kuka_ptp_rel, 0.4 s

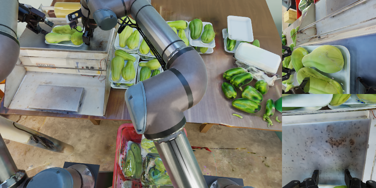R joints 121 -32 32 -104 -72 -51, 664 354 163, 4 38 -92, -100 9 0, 53. L joints 113 -37 36 -64 -129 38, 690 556 190, -6 -72 -70, 6 69 -72, 87. Camera 74 2 752, 44 8 -89, 9 -100 -5

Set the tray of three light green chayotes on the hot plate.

R: PTP_REL {A1 0.42, A2 1.09, A3 -2.08, A4 0.92, A5 -0.04, A6 0.46}
R: GRIP(52.4)
L: PTP_REL {A1 -0.26, A2 -1.42, A3 2.80, A4 -1.55, A5 -0.15, A6 -0.31}
